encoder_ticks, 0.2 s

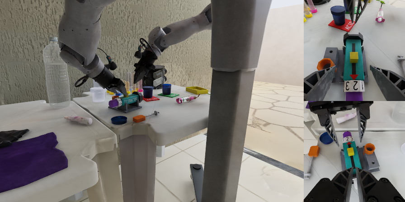R joints -26 -73 -9 -77 49 27 25, 375 151 119, 0 62 -79, 100 -2 -2, 4. L joints 69 -29 -40 -75 -25 -8 -55, 359 244 75, 14 -68 -72, -98 -20 0, 62. Camera -316 613 254, 75 -61 -27, -63 -78 -1
1751,1212,1941,1176,2603,2358,2330,4,2838,1718,1595,1194,1766,1957,1426,62

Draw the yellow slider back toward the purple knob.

1779,1102,1890,1342,2547,2238,2480,3,2837,1718,1595,1194,1766,1957,1425,62
